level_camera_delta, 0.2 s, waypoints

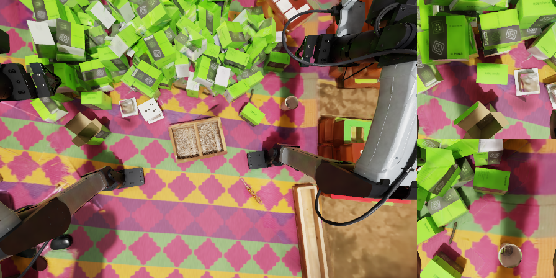R 325 429 275, -1 89 46, 100 -1 4, 98. L -384 428 172, -6 90 42, 99 0 14, 98. Camera 720, 7 99 9, 100 -7 0

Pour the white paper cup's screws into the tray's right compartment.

R499511489507527493500
